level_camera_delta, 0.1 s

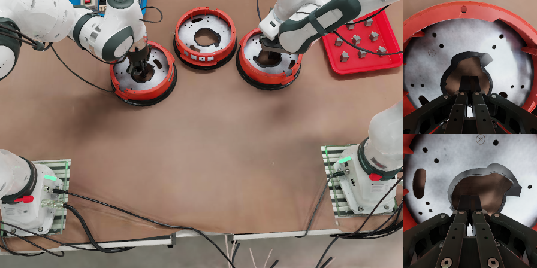R 254 1055 686, 0 100 0, -99 0 13, 0. L -209 1059 619, -1 100 0, 45 0 89, 0. Camera 1085, 0 94 34, 100 0 0

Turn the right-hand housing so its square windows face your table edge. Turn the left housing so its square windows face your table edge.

R498503501500499500500 L500500500500500500499
